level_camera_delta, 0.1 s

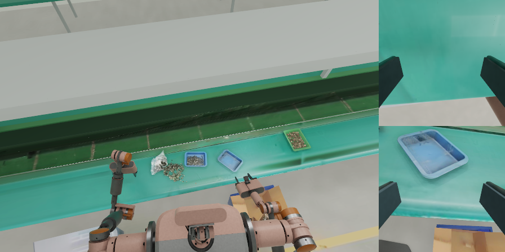R 319 1310 478, -15 58 80, 97 -9 24, 78. L -422 1299 493, 0 100 -2, 100 0 8, 78. Camera 1386, -2 83 56, 100 2 0

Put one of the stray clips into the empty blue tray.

R466502500488493494493 L500500500
